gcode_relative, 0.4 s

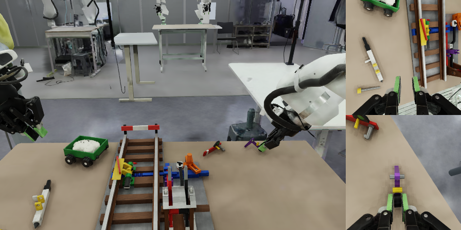R 725 -370 23, 27 49 -83, 88 -48 1, 12. L 450 316 239, 20 -40 -89, -1 -91 41, 20. Camera -108 -34 557, 90 1 -43, 1 -100 -1

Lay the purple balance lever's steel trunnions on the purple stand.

T1 G91 G1 X-19.1 Y32.5 Z31.8 A-5.8 B-3.9 C9.3 S0.3
